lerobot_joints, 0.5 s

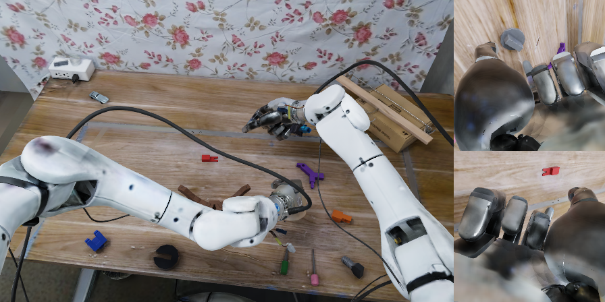R joints -12 -29 -38 -80 -1 -42 42, 666 -53 157, -4 88 -46, -78 26 57, 33, tips 30 -137 246, 30 -180 245, 29 -143 144, 51 -138 138, 63 -148 117. L joints -22 15 120 -104 53 32 -39, 471 -136 59, 43 32 -84, 60 -80 0, 51, tips -49 140 232, -47 201 231, -14 157 133, 6 159 130, 23 168 117. Camera 36 -36 891, 60 4 -80, 6 -100 0
{"right_j1.pos": -12.2, "right_j2.pos": -28.7, "right_j3.pos": -38.4, "right_j4.pos": -79.5, "right_j5.pos": -1.3, "right_j6.pos": -42.2, "right_j7.pos": 41.6, "right_grip.pos": 34, "right_thumb_x.pos": 29.9, "right_thumb_y.pos": -137.1, "right_thumb_z.pos": 245.8, "right_index_x.pos": 29.8, "right_index_y.pos": -179.7, "right_index_z.pos": 245.1, "right_middle_x.pos": 28.6, "right_middle_y.pos": -142.8, "right_middle_z.pos": 144.4, "right_ring_x.pos": 50.8, "right_ring_y.pos": -138.5, "right_ring_z.pos": 137.7, "right_little_x.pos": 63.1, "right_little_y.pos": -148.3, "right_little_z.pos": 117.0, "left_j1.pos": -21.7, "left_j2.pos": 14.8, "left_j3.pos": 120.1, "left_j4.pos": -103.6, "left_j5.pos": 53.3, "left_j6.pos": 31.9, "left_j7.pos": -39.2, "left_grip.pos": 55, "left_thumb_x.pos": -48.6, "left_thumb_y.pos": 139.8, "left_thumb_z.pos": 231.7, "left_index_x.pos": -46.6, "left_index_y.pos": 201.3, "left_index_z.pos": 231.1, "left_middle_x.pos": -14.1, "left_middle_y.pos": 157.2, "left_middle_z.pos": 132.9, "left_ring_x.pos": 5.7, "left_ring_y.pos": 159.4, "left_ring_z.pos": 129.9, "left_little_x.pos": 23.5, "left_little_y.pos": 168.4, "left_little_z.pos": 117.1}

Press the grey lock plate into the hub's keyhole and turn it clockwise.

{"right_j1.pos": -12.2, "right_j2.pos": -28.8, "right_j3.pos": -38.6, "right_j4.pos": -79.5, "right_j5.pos": -1.0, "right_j6.pos": -42.2, "right_j7.pos": 41.5, "right_grip.pos": 36, "right_thumb_x.pos": 30.0, "right_thumb_y.pos": -137.4, "right_thumb_z.pos": 245.7, "right_index_x.pos": 30.0, "right_index_y.pos": -179.2, "right_index_z.pos": 244.9, "right_middle_x.pos": 28.6, "right_middle_y.pos": -142.8, "right_middle_z.pos": 144.4, "right_ring_x.pos": 50.8, "right_ring_y.pos": -138.5, "right_ring_z.pos": 137.7, "right_little_x.pos": 63.1, "right_little_y.pos": -148.3, "right_little_z.pos": 117.0, "left_j1.pos": -20.3, "left_j2.pos": 13.7, "left_j3.pos": 119.9, "left_j4.pos": -97.4, "left_j5.pos": 52.1, "left_j6.pos": 28.9, "left_j7.pos": -35.6, "left_grip.pos": 58, "left_thumb_x.pos": -48.5, "left_thumb_y.pos": 139.9, "left_thumb_z.pos": 231.6, "left_index_x.pos": -46.6, "left_index_y.pos": 201.1, "left_index_z.pos": 231.1, "left_middle_x.pos": -14.1, "left_middle_y.pos": 157.3, "left_middle_z.pos": 132.8, "left_ring_x.pos": 5.7, "left_ring_y.pos": 159.3, "left_ring_z.pos": 130.0, "left_little_x.pos": 23.5, "left_little_y.pos": 168.4, "left_little_z.pos": 117.1}
